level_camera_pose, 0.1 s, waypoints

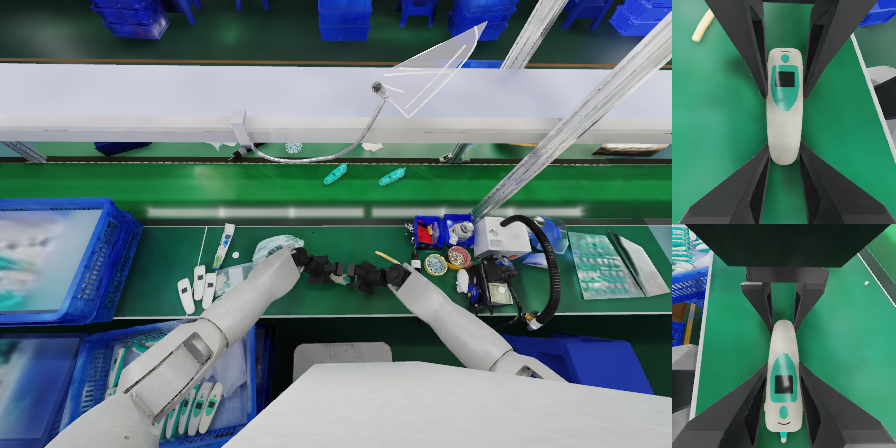R 66 924 229, -70 70 13, 17 -1 98, 37. L 0 944 241, 57 82 -10, -16 -1 -99, 32. Base. Camera 963, 1 90 44, 100 -2 0
R516731307430570513517499598037 L500736310557582490484499401032 B500500500

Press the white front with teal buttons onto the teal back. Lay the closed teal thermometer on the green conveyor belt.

R517733306431571513518500598027 L500736310556582490484499401029
